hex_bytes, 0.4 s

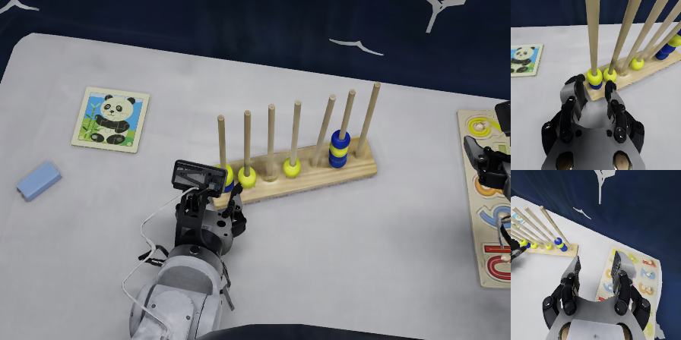R 303 787 394, -29 47 84, 95 -1 33, 60. L -51 942 383, 19 42 89, 98 0 -21, 34. Camera 988, 0 92 40, 100 0 0

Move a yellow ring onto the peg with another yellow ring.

80080080080080080081083A8098A88017FD7FEBDE
